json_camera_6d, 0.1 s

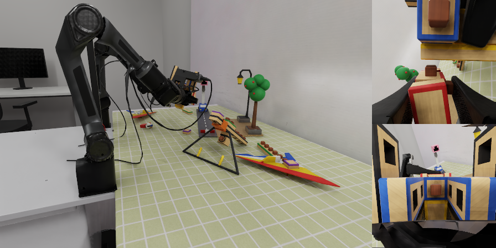R -15 -109 815, 17 -8 98, 95 29 -14, 31. L 4 -130 880, 89 23 -40, -30 94 -14, 43. Camera 319, 1 -96 -28
{"right": {"position": [-0.015, -0.109, 0.815], "rotation": [0.277, -0.952, -0.131, 0.945, 0.295, -0.141], "gripper": 0.031}, "left": {"position": [0.004, -0.130, 0.880], "rotation": [-0.343, -0.249, -0.906, -0.305, 0.942, -0.144], "gripper": 0.043}}

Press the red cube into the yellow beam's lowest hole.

{"right": {"position": [-0.015, -0.109, 0.815], "rotation": [0.277, -0.952, -0.131, 0.945, 0.295, -0.141], "gripper": 0.000}, "left": {"position": [0.002, -0.124, 0.880], "rotation": [-0.340, -0.242, -0.909, -0.324, 0.937, -0.128], "gripper": 0.000}}
